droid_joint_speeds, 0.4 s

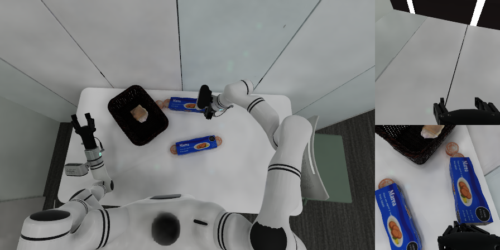R joints 65 88 -141 -49 -86 -61 126, 434 -131 100, 9 27 -96, 98 -19 4, 2. L joints -8 -120 -45 -8 115 108 -30, 342 382 269, 83 18 52, -1 -94 34, 62. Camera 122 -55 958, 28 2 -96, 3 -100 -1

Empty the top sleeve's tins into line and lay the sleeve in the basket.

[-0.16, -0.45, -0.01, -1.16, -0.20, 0.23, 1.36, 1.00, 0.00, 0.00, 0.00, 0.00, 0.00, 0.00, 0.00, 0.00]
